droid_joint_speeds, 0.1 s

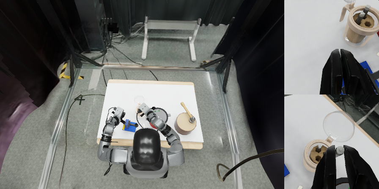R joints -43 -10 32 -17 20 71 -11, 359 24 222, 76 42 -49, 61 -71 34, 11. L joints -12 39 0 -15 -22 50 -28, 330 165 156, 70 -44 -57, -52 -86 2, 3. Camera -124 22 1224, 50 1 -87, 2 -100 0

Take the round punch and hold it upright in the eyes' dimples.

[0.47, -0.84, 0.77, 0.11, -0.79, -1.81, -0.05, 1.00, -0.75, -0.03, 0.08, 0.65, -0.61, 0.72, -0.59, 0.74]
